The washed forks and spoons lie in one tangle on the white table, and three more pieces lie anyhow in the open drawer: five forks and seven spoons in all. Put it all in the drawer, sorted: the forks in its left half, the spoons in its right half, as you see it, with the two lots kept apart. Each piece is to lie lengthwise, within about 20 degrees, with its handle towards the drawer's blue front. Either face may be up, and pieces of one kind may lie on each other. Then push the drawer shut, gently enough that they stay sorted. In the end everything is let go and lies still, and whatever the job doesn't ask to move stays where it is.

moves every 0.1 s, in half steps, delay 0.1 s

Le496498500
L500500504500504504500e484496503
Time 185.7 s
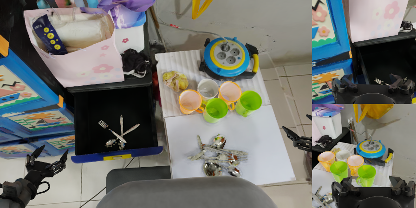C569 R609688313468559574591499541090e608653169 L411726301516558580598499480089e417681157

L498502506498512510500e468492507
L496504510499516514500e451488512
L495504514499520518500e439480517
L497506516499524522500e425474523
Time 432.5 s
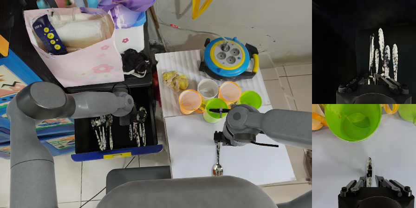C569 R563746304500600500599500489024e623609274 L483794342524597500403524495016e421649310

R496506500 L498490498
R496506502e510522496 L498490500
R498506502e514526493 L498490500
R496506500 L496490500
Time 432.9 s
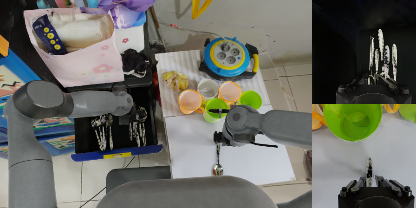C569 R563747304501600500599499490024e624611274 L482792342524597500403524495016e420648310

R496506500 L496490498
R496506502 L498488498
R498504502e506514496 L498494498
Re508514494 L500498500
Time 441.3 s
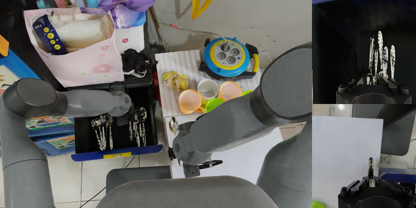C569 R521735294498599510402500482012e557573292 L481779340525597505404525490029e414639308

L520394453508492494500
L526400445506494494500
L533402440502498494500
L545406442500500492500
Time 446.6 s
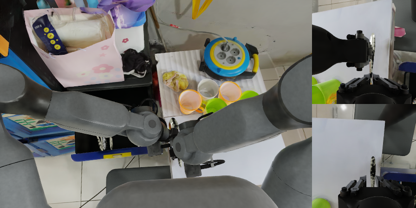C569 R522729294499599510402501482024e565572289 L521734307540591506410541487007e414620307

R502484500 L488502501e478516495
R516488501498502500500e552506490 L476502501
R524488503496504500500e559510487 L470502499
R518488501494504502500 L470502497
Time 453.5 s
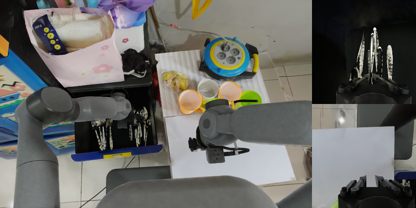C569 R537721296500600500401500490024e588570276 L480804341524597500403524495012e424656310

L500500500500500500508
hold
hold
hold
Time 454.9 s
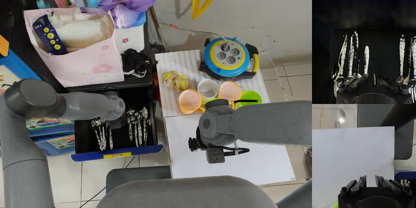C569 R537721296500600500401500490024e588570276 L460794339505600503401505484016e417644310

L445504482501490518500
L433504485503488522500
L445504484503490518500e490506496
L445504482501490518500e488508495
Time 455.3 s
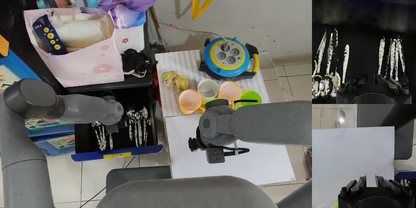C569 R537721296500600500401500490024e588570276 L446795336488599505404490476016e416644309

L445504482503488518500
L451504484503490516500
L471504487500494510500
L476504491500496508500
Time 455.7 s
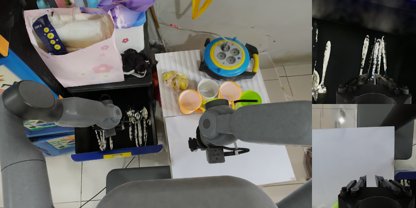C569 R537721296500600500401500490024e588570276 L437796334478597506407481470016e415645309

L474504491502496508500
L474504491502494508500
L477502489500496508500
L482502493500498506500
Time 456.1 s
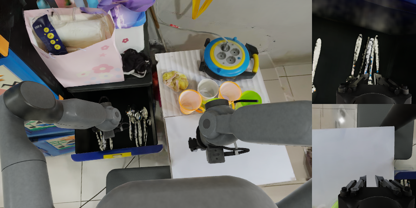C569 R537721296500600500401500490024e588570276 L432796333473596506409477466016e415646309

L488502495500498504500
L490502494500498504500
L490502494500498504500
L490502494500498504500
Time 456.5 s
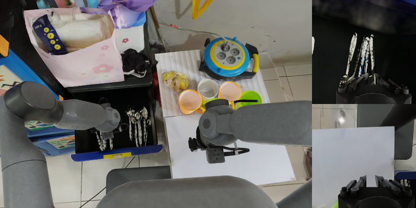C569 R537721296500600500401500490024e588570276 L429796332470595507410474465016e415646309

L490502496500498504500
L494502496
hold
hold
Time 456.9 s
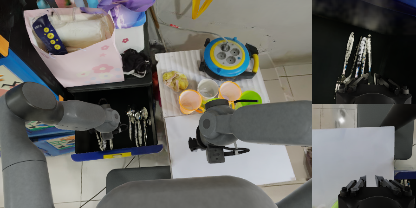C569 R537721296500600500401500490024e588570276 L428796331469595506411473464016e416647309

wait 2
L494518500
L490534502
L490536502500500498500
L494518504
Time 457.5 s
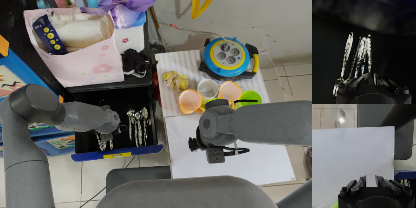C569 R537721296500600500401500490024e588570276 L427802331469595506410474464016e416651308

L494514504
L494518504
L494518500
L498514502
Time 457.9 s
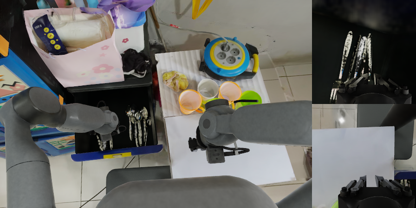C569 R537721296500600500401500490024e588570276 L426804332469595506411474464016e416653308

L498512504
L498512502
L498510502
L498510502502500498500
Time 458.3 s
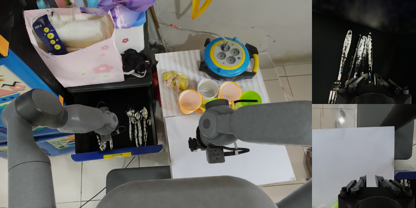C569 R537721296500600500401500490024e588570276 L425807332469595506411474464016e417655308

L500508502
L496504500
hold
Le506498504
Le506498504
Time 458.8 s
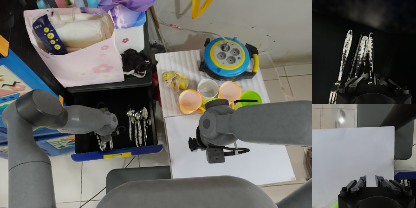C569 R537721296500600500401500490024e588570276 L425807332470595507410475464016e417656308

hold
hold
hold
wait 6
L498504500500500500483
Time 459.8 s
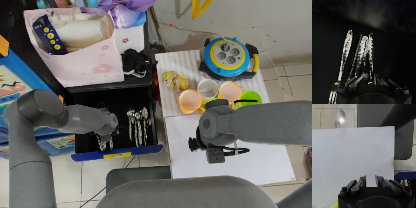C569 R537721296500600500401500490024e588570276 L425807332470595507410475464016e418655308

L498504500500500500483
L500502500500500500492
L500502500500500500493
L500502500500500500493
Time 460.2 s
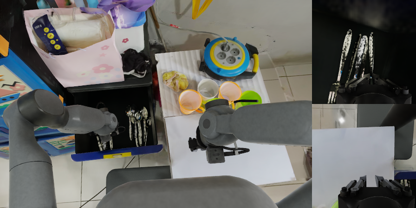C569 R537721296500600500401500490024e588570276 L425808332470595507410474464007e417655308

L500502500500500500493
L504490500
L506480498
L506474502500516494493
L504472504499530488493
L498488500500524492493
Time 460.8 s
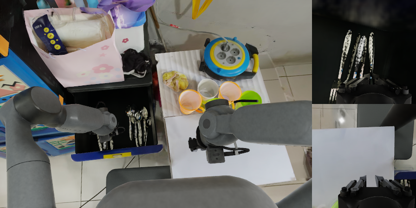C569 R537721296500600500401500490024e588570276 L426803333475596511406479474007e416652308

L500504496500516496493
L506510496500514494493
L504510496500514494493
L500510498500512496493
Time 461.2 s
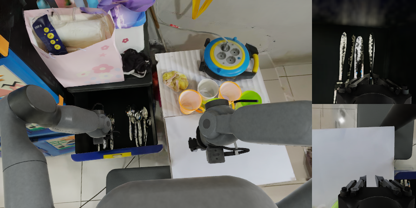C569 R537721296500600500401500490024e588570276 L427805334480597514403482485007e415649308

L500508496500508498493
L500504498
hold
hold
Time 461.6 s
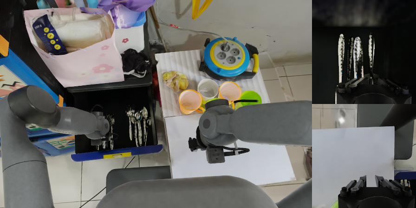C569 R537721296500600500401500490024e588570276 L426806334481597515402483488007e414650308

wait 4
L502502498500500500514
L502500498500500500510
L500498500500500500507
L500498504
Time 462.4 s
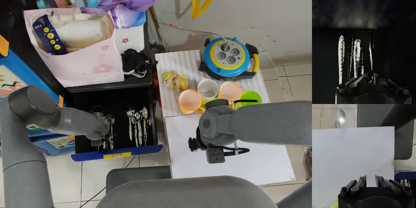C569 R537721296500600500401500490024e588570276 L427806333482597514402483488016e414650308

L500496504
L500496504
L500496504
L500498504
L510452498
L520408491
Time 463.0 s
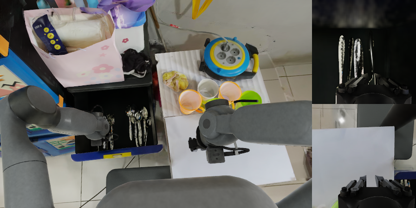C569 R537721296500600500401500490024e588570276 L427803332481597514402483488016e414646308

L540392496502502494500
L554398494502502490500
L558398495504502492500
L560398499504502492500
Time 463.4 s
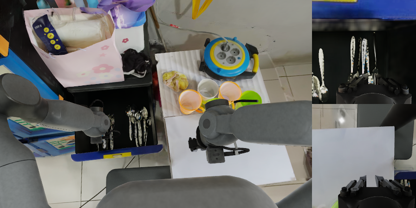C569 R537721296500600500401500490024e588570276 L436782332485598516401487489016e410629307

L560400499504502490500
L558400499504502490500e477430475
L558400497502502490500
L560398499504502490500
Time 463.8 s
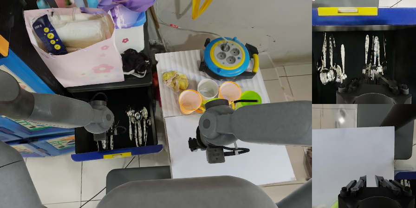C569 R537721296500600500401500490024e588570276 L447762331492598518401494489016e407615303

L558398501504502490500
L558398499504502490500
L534438502504500496500
L512480501
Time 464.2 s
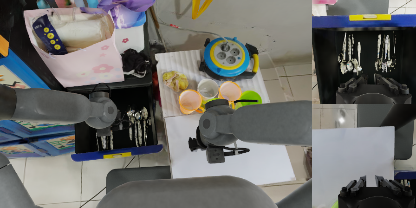C569 R537721296500600500401500490024e588570276 L457744332498598520401500490016e405604298

hold
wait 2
L506510502500500498500e502510504
L522542507498500492500e507536520
L543584514495500486500e518570535
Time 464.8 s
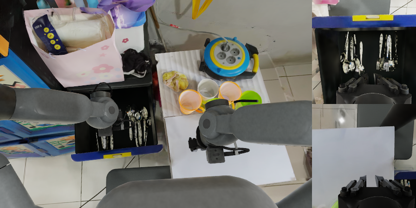C569 R537721296500600500401500490024e588570276 L461750332502598519401504490016e407611301

L557620515495500482500e526602545
L564644507493500478500e532626545
L568654493493500478500e534638535
L565650483493500480500e535638522
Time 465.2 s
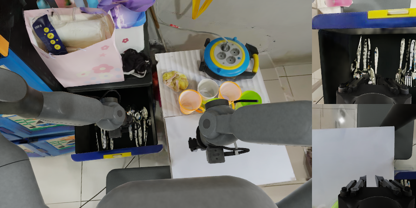C569 R537721296500600500401500490024e588570276 L473775332516598515402517491016e411629307

L563634471493500482500e532626509
L547604474497498486500e524600499
L529564483500498490500e516562497
L510526496e506524498
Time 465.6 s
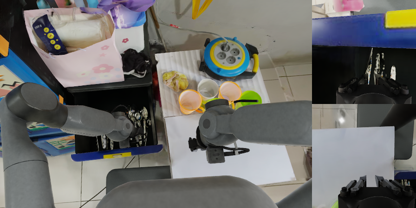C569 R537721296500600500401500490024e588570276 L484797326527596511405528490016e416649309

L500504506
L498500506
L498500504
L498500504
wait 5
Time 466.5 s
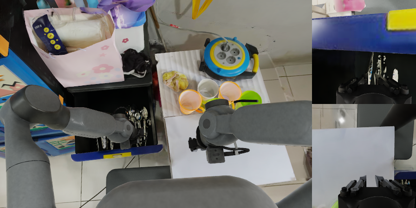C569 R537721296500600500401500490024e588570276 L484798326527596512405528490016e418653309

L506524500500500500483
L510544500500500500483
L510540496498500500492
L508530500
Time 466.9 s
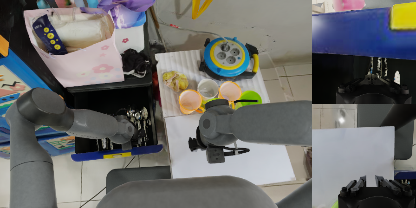C569 R537721296500600500401500490024e588570276 L485804326527596511405528490000e420656308

L512526503
L514522499
L518512501
L520504501e522502505
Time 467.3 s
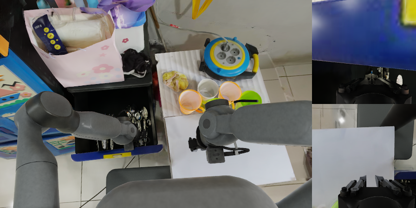C569 R537721296500600500401500490024e588570276 L487808327527596511405528489000e423660308

L520500501e520498505
L514502501
L510502502
L512502499
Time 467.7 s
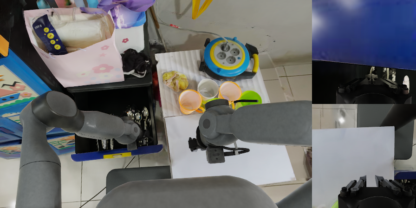C569 R537721296500600500401500490024e588570276 L490808327527596511405528490000e425661309

L512502499
L512502499
L508500500
L504500498
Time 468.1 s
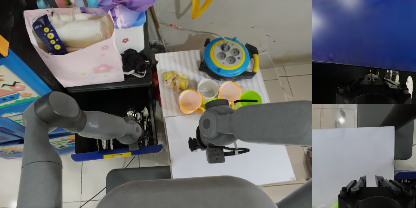C569 R537721296500600500401500490024e588570276 L492809327527596512405528489000e426660309

L504500498
L504498498
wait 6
L488462495500500500517
L472422491500500502517
L458406500502500506513
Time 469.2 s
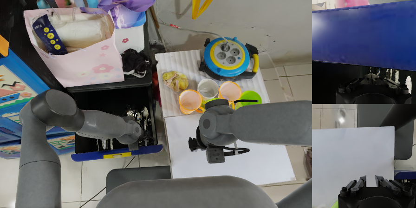C569 R537721296500600500401500490024e588570276 L489801327526596512404527489012e423654309

L456408498502502510500
L452412500503500512500
L450412506505500512500
L448412506505500512500
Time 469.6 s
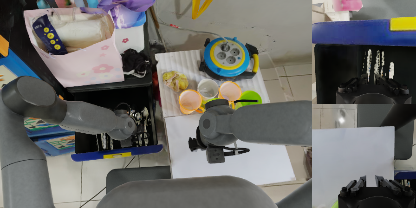C569 R537721296500600500401500490024e588570276 L480782328518597514402520490015e416637309

L448412506505500514500e459428480
L448412506505500514500e459430476
L456412506502500510500
L454410508505500512500
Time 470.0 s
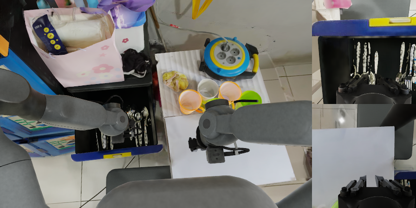C569 R537721296500600500401500490024e588570276 L469764329509598517401510490015e409621305

L450412510505500514500
L450412506503500512500
L448412510505500512500
L468450505504500508500
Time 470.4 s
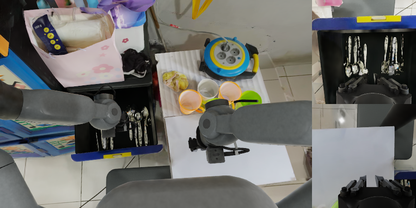C569 R537721296500600500401500490024e588570276 L459745332499598520400501491015e405608300

L492486500
L496502496
hold
hold
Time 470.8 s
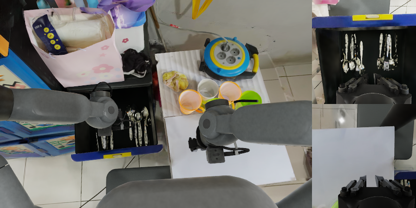C569 R537721296500600500401500490024e588570276 L458744331498598521400500490015e404605298

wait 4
L503510472
L507520444498500500500
L511528423
L508518450
L508518448496500500500
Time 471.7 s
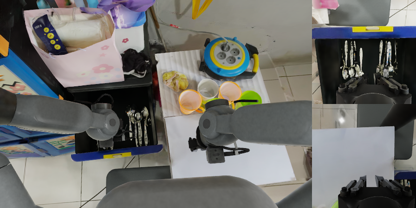C569 R537721296500600500401500490024e588570276 L459748320498598520401500490015e405607299

L507522440
L511528423
L508520446
L508518448496502500500
